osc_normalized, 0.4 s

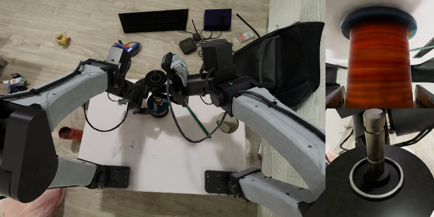R 266 38 422, 1 93 -37, 96 -11 -25, 29. L 250 40 332, -13 -77 -62, 99 -15 -2, 73. Camera 84 4 871, 26 3 -96, 5 -100 -2

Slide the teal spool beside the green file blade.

[0.017, -0.003, -0.093, 0.008, -0.007, -0.001, 1.00, 0.000, 0.000, 0.000, 0.000, 0.000, 0.000, 0.36]
